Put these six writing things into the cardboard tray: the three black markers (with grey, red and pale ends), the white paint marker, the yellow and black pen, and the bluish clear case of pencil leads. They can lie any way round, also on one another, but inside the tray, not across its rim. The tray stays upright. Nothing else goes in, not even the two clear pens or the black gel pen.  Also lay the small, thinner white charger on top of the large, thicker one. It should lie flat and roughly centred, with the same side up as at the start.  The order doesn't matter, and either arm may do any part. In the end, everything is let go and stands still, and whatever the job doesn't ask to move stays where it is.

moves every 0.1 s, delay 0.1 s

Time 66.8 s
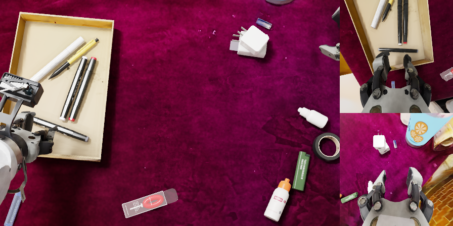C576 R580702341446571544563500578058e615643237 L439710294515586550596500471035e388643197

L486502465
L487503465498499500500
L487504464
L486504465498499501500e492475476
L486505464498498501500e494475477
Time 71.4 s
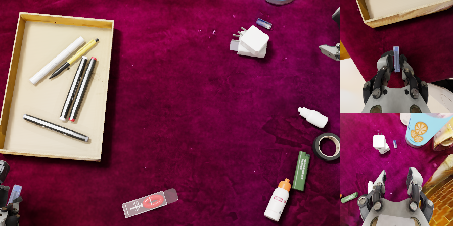C576 R580702341446571544563500578059e615643237 L426715266514589544596500471013e380623179

L506481539501505500490
L503491524501503500490
L504493525502504500490
L506496528500505500490
L506495538501505500490
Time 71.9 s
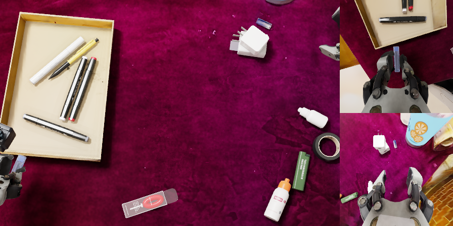C576 R580702341446571544563500578059e615643237 L429710280517589543593500463013e380628189

L507496540501504500490
L507498539501504499490
L508498539501505499490
L507501538501505500490
L508502538501505500490
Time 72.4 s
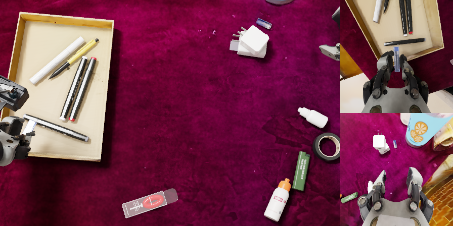C576 R580702341446571544563500578059e615643237 L433710298521588542589500455013e386640202

L507506536500505499490
L507508536500504499490
L505513531500504500490
L506514525501504500490
L504513518
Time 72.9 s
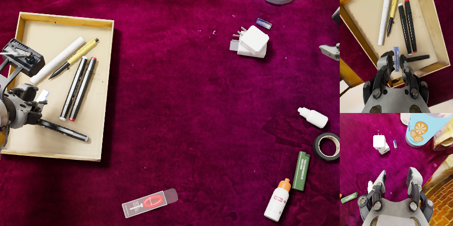C576 R580702341446571544563500578059e615643237 L436715314524588540585500447013e394648214

L503513511500502500490
L502513507
L501512504
L501509503
L501508503500501499490
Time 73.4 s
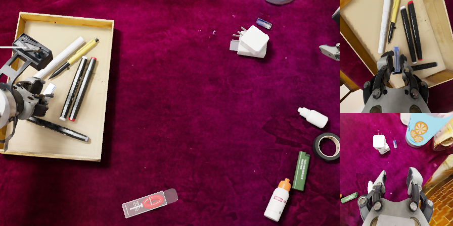C576 R580702341446571544563500578059e615643237 L437721317525588540584501446013e398650218

L502508503
L501508502
L502507502
L501505502
L501503501
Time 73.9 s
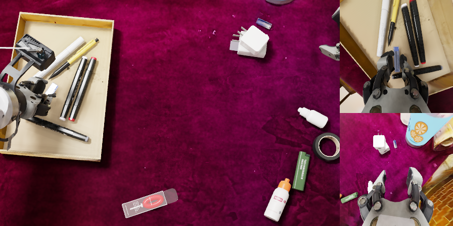C576 R580702341446571544563500578059e615643237 L437724319526588540584500445013e399651219

hold
hold
hold
L501500500500501500523
L501500500500501500523
L500500500500500500518
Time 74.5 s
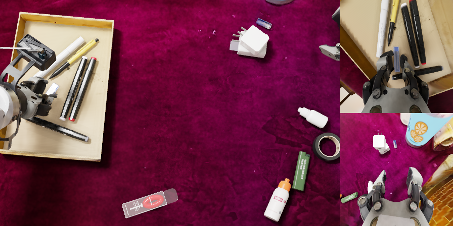C576 R580702341446571544563500578059e615643237 L437724319526588540583500445031e399651220

hold
hold
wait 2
L500487499
L500474499
L499459496
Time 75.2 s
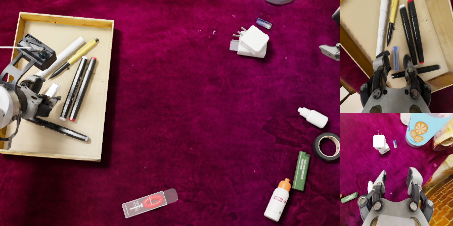C576 R580702341446571544563500578059e615643237 L438720318526588539583500445034e397650218

L500452491
L501454480
L502460470
L501479478
L500494492
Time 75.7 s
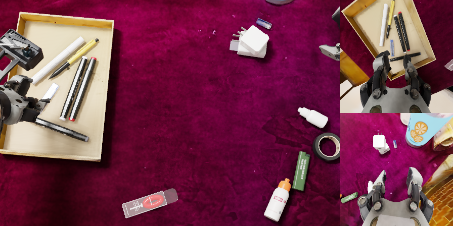C576 R580702341446571544563500578059e615643237 L438700309526588540583500445034e390644213

L499501498
hold
hold
hold
hold
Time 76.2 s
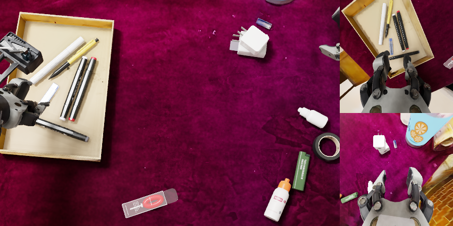C576 R580702341446571544563500578059e615643237 L438701309526588540583500445034e390643212

hold
hold
hold
hold
hold
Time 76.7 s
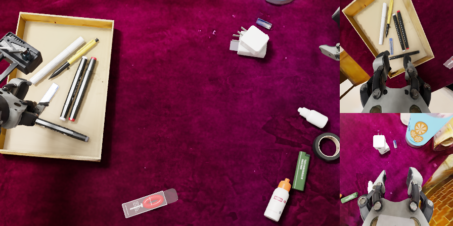C576 R580702341446571544563500578059e615643237 L438701309526588540583500445034e389643212

hold
hold
hold
hold
hold
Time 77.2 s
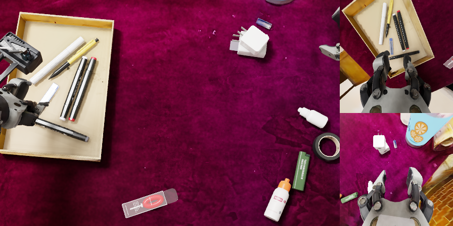C576 R580702341446571544563500578059e615643237 L438701309526588540583500445034e389643212

done
